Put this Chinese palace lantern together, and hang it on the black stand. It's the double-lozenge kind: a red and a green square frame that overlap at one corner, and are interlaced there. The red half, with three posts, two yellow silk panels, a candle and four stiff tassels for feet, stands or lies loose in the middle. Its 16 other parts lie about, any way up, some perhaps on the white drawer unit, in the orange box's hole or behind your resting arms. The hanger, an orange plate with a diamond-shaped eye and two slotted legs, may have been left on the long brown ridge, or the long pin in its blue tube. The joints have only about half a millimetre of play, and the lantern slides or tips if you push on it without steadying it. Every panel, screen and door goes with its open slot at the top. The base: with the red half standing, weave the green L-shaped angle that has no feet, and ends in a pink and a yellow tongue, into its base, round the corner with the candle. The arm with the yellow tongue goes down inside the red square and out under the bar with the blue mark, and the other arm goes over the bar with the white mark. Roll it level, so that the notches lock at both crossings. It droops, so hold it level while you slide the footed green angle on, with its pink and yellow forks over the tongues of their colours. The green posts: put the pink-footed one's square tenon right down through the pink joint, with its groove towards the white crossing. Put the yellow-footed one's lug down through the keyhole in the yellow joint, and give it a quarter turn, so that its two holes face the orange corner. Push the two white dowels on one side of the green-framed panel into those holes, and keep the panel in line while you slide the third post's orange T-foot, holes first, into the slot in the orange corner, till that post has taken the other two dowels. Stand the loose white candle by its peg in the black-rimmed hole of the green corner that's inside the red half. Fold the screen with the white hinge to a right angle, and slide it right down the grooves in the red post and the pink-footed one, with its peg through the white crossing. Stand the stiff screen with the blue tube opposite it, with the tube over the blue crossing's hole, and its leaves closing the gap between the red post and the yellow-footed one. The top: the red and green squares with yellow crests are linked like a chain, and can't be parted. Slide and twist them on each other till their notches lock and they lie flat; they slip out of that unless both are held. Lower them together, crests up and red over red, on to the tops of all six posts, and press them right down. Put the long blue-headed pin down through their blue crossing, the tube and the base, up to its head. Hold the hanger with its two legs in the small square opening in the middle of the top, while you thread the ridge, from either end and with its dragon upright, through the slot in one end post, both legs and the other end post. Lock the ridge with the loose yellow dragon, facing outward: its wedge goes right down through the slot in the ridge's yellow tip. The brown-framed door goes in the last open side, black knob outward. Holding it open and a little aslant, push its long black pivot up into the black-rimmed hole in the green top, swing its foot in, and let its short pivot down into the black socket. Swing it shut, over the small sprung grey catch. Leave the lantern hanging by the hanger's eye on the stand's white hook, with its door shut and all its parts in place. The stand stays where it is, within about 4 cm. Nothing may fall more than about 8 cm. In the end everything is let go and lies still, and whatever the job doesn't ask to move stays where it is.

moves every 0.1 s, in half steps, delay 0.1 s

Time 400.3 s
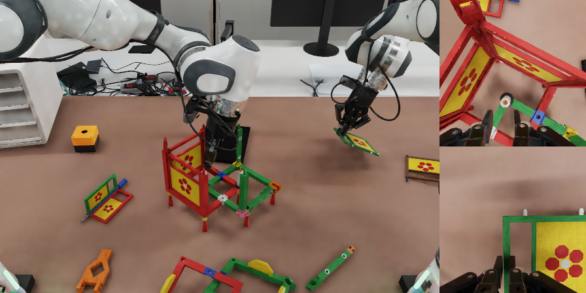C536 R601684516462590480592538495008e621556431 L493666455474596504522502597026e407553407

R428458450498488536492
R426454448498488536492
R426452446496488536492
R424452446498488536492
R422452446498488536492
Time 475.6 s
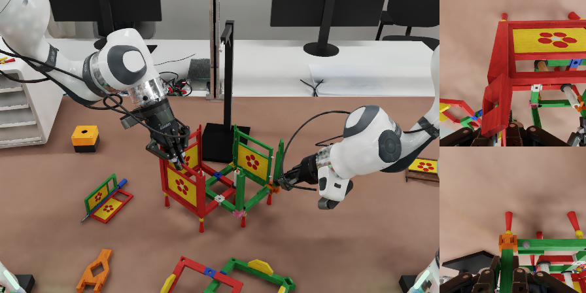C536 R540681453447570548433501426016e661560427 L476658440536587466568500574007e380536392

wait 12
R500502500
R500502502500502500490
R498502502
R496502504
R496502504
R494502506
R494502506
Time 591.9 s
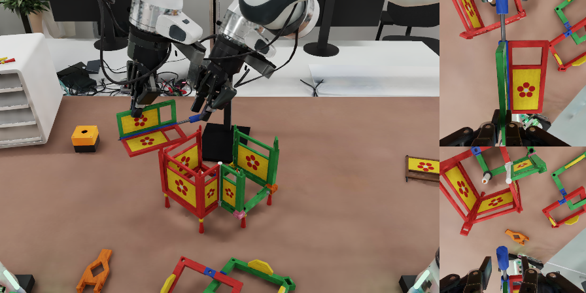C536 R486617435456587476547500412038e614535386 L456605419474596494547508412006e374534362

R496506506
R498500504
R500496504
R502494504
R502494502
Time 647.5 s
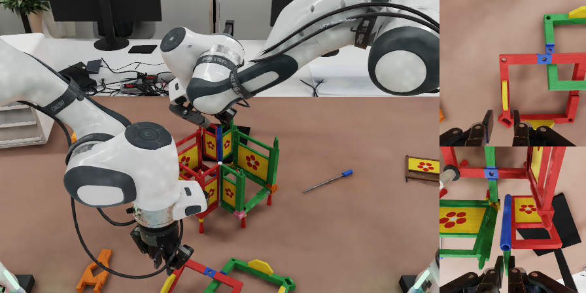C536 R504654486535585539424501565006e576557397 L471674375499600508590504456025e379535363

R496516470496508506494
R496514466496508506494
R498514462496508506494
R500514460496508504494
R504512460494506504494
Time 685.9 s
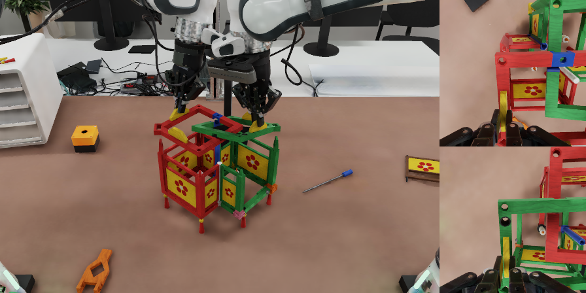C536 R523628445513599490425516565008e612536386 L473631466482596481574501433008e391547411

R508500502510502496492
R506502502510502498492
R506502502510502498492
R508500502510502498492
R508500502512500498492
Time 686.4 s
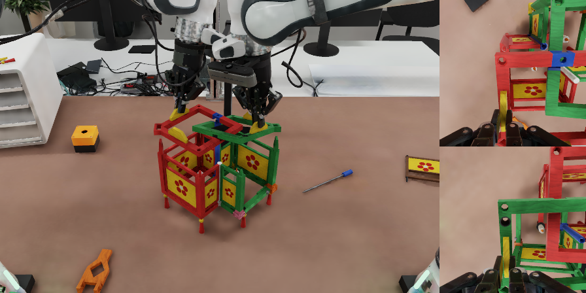C536 R523628444513599493426514566008e613535386 L473631466482596481574501433008e391547411

R508500502512500498492
R506500502512500498492
R506500500510500498492
R506500502510500498492
R506500502510502498492
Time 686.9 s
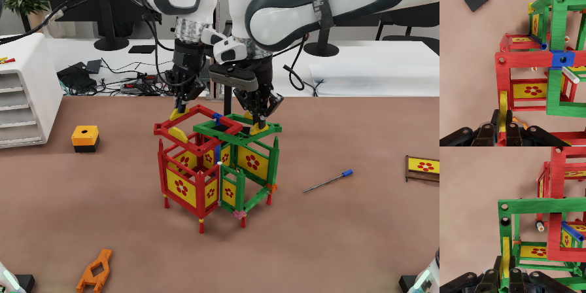C536 R523629444513599497426512566008e615535385 L473631466482596481574501433008e391547411

R506498502512502496492
R504498502512502496492
R504498502512500498492
R504500502512500498492
R504500504510500498492
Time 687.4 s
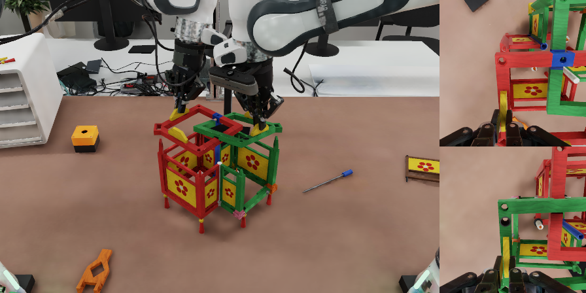C536 R524629444513599501426509567008e616534384 L473631466482596481574501433008e391547411

R506500504510500498492
R504500504510500498492
R504500504512502498492
R504500502510502498492
R502500500510500500492
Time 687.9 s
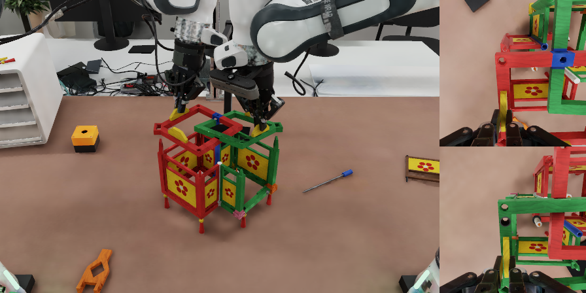C536 R524630444514599506426506567008e617534383 L473631466482596481574501433008e391547411

R502498502506500500492
hold
R502498504
R500498504
hold
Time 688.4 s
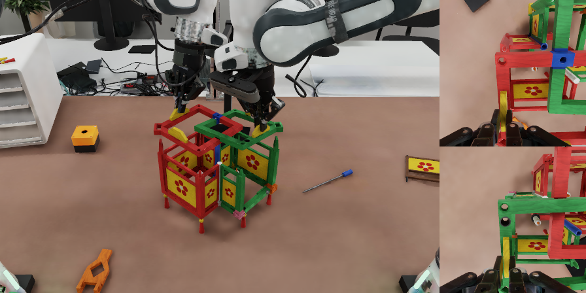C536 R524630444513599508426504567008e618534383 L473631466482596481574501433008e391547411

hold
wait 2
R500500500502500500492
R500502500504500500492
R500502500506500500492
R502504498506500500492
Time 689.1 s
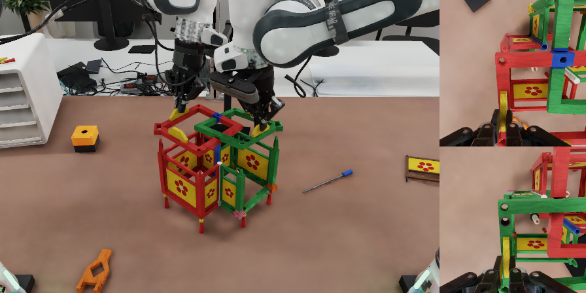C536 R524630444514599510426504567008e618534383 L473631466482596481574501433008e391547411

R502504498506500502492
R502504498506500502492
R502502498506500502492
R502502498506500502492
R502502498508500500492
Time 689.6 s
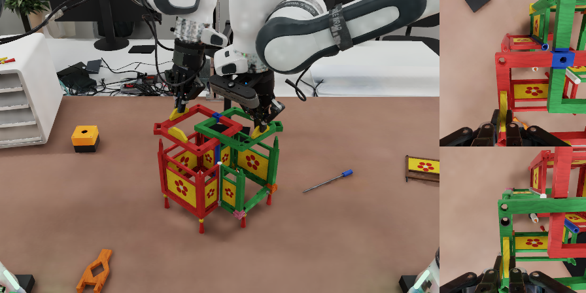C536 R524630444513598514426501568008e619534382 L473631467482596481574501433008e391547411

R500504498508500500492
R500504498506500500492
R500504498506500502492
R500504498506500502492
R500504498506500502492
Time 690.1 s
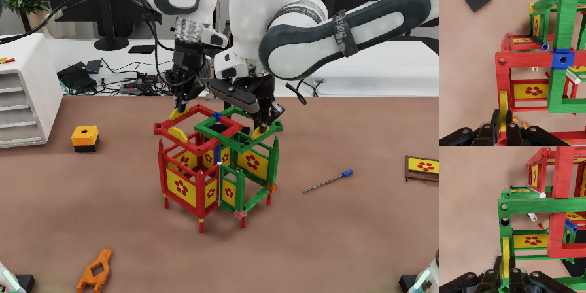C536 R524631443514597518426498567008e620534381 L473631467482596481574501433008e391547411

R500502498508500502492
R500502498508500500492
R500502498506500500492
R500502498506500502492
hold
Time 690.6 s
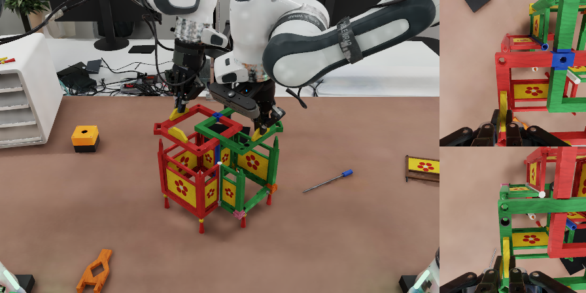C536 R524632443513597522426495567008e621533381 L473631467482596481574501433008e391547411

hold
hold
hold
hold
hold
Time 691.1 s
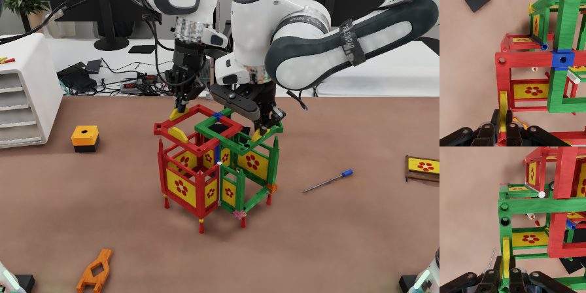C536 R524632443513596524426493567008e621533380 L473631466481596481574501433008e391547411

R500504500 L500506498
R500510500 L500512498
R500516500 L500518498
R502520502 L500522498
R500520504 L500524498500498500492
R500520504 L500524500
R500516504 L498520502
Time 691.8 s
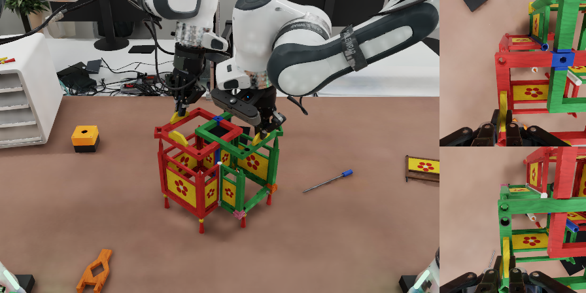C536 R525635442512596524426493567008e622533380 L473634466482596481574501433008e391547411

R498516506 L498520502
R498518506 L498522502
R498514506498500498492 L498520504
R498512508 L498516504
R496508508 L496512504
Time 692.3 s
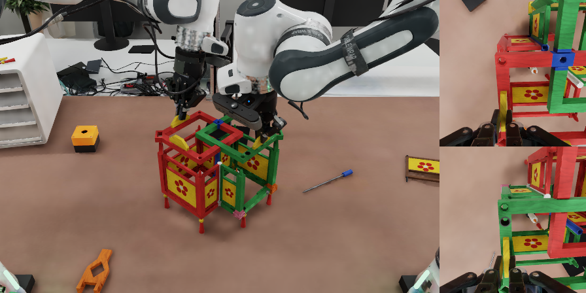C536 R525637442512596524426492567008e622533381 L473636465482597482574501433008e391547411

R496506508 L496510504
R496506508 L496510504
R496506508 L496510504
R496506508 L496510504
R496504506 L496508504
R496500506 L498504502
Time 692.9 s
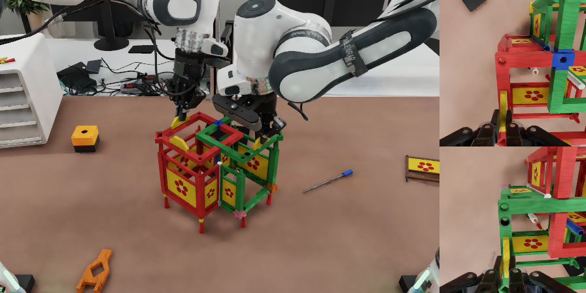C536 R525638442512596524426493567008e621533381 L473637466482597481574501433008e391547411

R498498504
R498496502
R500494500
R500494500
R500496498
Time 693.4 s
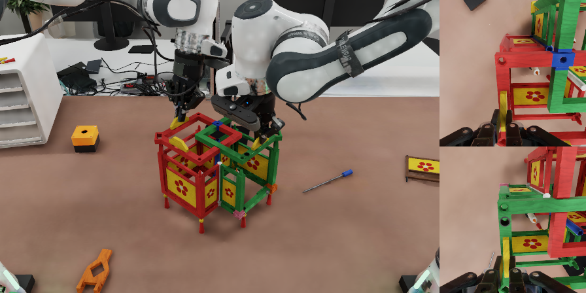C536 R525638443512596524426493567008e620534381 L473638466482596481575501434008e391547412

hold
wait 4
R500502498 L502500498
R500504498 L502502498
R500506498 L502504498
R500508498 L502506500
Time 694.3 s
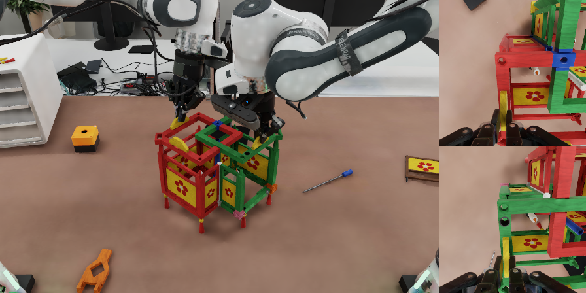C536 R525638443513596523426494567008e620534381 L473638466482596481575501433008e391547412

R500510498 L502506500
R500512498 L502508500
R500514498 L502510500
R500516498 L502512500
R500520498 L502516500
R500522498 L502518500
R500526498 L502520500
R500528500 L502522500
R500528500 L502522502
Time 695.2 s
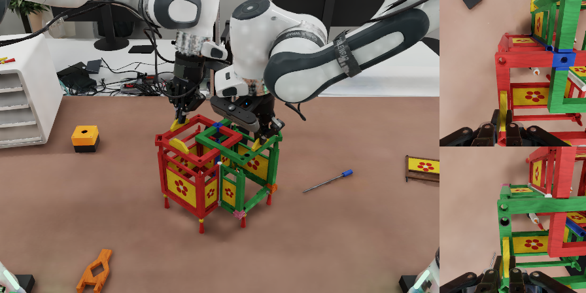C536 R525639443514596523426495567008e619534381 L473639466481596480575501433008e392548412

R500530500 L502524502
R500526500 L502520502
R502522500 L502516502
R502520500 L502514502
R502518500 L502510502
